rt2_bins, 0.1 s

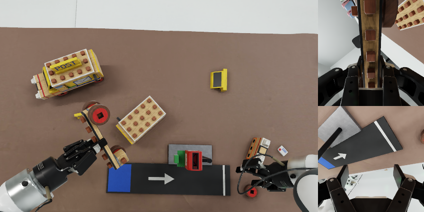R 319 -302 151, -20 48 -85, -61 -74 -28, 77. L 442 158 305, 57 -76 -31, 31 55 -77, 32. Camera 450 10 878, 15 -2 -99, 0 -100 2

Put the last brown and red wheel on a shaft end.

0 124 121 122 123 132 132 29 128 128 128 128 128 128 254
